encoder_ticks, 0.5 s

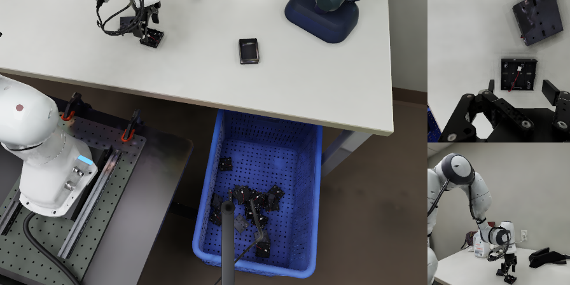R joints -4 12 -4 -141 -1 153 85, 472 -70 44, -1 -1 -100, 100 -5 -1, 79. Camera -152 -481 831, 37 12 -92, 30 -95 0
1999,2186,2001,439,2035,3791,3012,79

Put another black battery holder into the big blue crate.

1992,2238,2007,446,2047,3841,3004,78
